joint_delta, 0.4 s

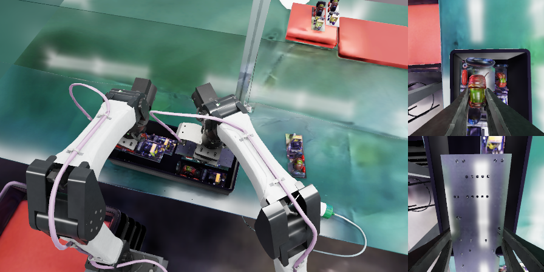R joints 38 125 118 -76 -8 -49, 344 66 149, 1 18 -98, 100 -4 1, 62. L joints 2 101 80 -65 -27 -84, 330 319 148, 3 45 -89, 100 -6 1, 22. Camera 53 4 814, 45 11 -89, 23 -97 0

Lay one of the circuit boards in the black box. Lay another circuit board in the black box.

R503498346663509507459 L502580422610499491478
